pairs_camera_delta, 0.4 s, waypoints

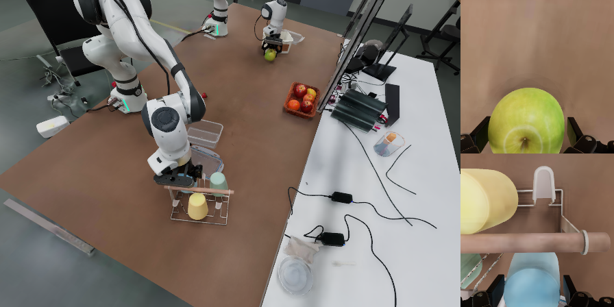R -174 97 815, -4 53 85, -100 -9 1, 73. L 307 -754 1611, -8 59 80, -97 -23 7, 88. Camera 863, 8 -59 -81

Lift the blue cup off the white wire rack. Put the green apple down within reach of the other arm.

R: position x=-1 y=-2 z=+1 rotation rx=-0.2 ry=+0.2 rz=-0.1 grip=+1 | L: position x=+3 y=+2 z=-1 rotation rx=-0.1 ry=+0.3 rz=+0.5
